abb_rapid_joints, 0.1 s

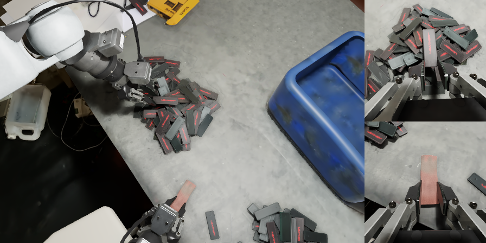R joints 1 68 -56 87 97 -21 52, 633 64 12, 68 21 -71, 30 -95 0, 26. L joints -15 -56 42 -36 -28 35 59, 745 297 67, 35 -35 -87, -70 -71 1, 20. Camera 592 -1 763, 23 27 -93, 76 -65 0
T_ROB_R: MoveAbsJ [0.5,68.0,-55.7,87.1,97.3,-20.7,52.0], vmax, fine, tool0;
T_ROB_R: g_MoveTo 26.5;
T_ROB_L: MoveAbsJ [-14.8,-56.3,41.8,-35.8,-28.1,34.8,59.4], vmax, fine, tool0;
T_ROB_L: g_MoveTo 20.0;

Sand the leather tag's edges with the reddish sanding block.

T_ROB_R: g_MoveTo 0.3;
T_ROB_L: MoveAbsJ [-14.1,-56.7,41.6,-35.1,-28.3,34.1,59.0], vmax, fine, tool0;
T_ROB_L: g_MoveTo 0.0;
